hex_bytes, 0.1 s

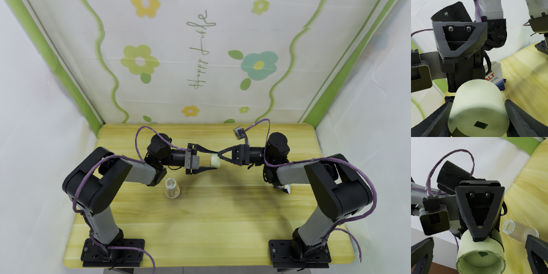R 66 700 398, -100 0 0, 0 87 50, 84. L 43 709 381, 100 1 -6, -6 48 -87, 46. Camera 908, 2 83 56, 100 -2 0

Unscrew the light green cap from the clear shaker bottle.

8008008008008008000B88088037FD80A80D7F9B18
